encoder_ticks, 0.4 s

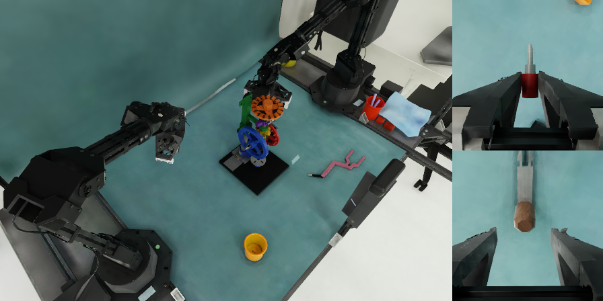R joints -19 3 31 0 56 -40, 106 -161 70, 0 0 -100, 93 36 0, 45. L joints 22 -10 35 18 53 -114, 169 184 130, 32 -12 -94, 55 -79 29, 13. Camera -332 450 824, 43 -42 -80, -69 -72 0
1835,2084,2398,2046,2689,1590,45,2304,1929,2450,2255,2646,753,13

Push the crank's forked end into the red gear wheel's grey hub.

1835,2084,2398,2046,2689,1590,46,2292,1835,2472,2090,2590,739,0
